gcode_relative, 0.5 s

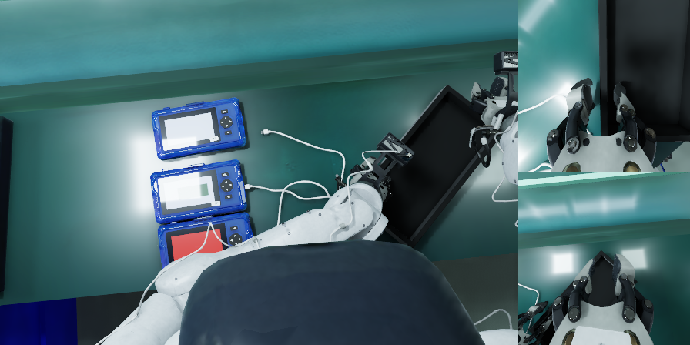R 466 -476 172, 76 -6 -64, -8 -100 0, 32. L 331 -273 29, 43 -44 -79, -72 -70 0, 35. Camera 190 13 1036, 17 -2 -99, -10 -100 0

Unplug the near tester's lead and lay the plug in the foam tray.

T1 G91 G1 X-13.6 Y24.6 Z-2.9 A-0.4 B0.1 C4.6 S30.0
T2 G91 G1 X-19.5 Y93.8 Z66.1 A-1.9 B-1.7 C0.0 S36.4
